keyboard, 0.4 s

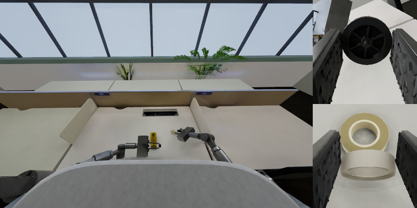R 223 868 491, -45 71 54, 77 1 64, 35. L 12 778 311, 100 0 1, 1 39 -92, 30. Base. Camera 928, 0 68 74, 100 0 0

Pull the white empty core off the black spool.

R> a19 f12 w21 x35 L> x6
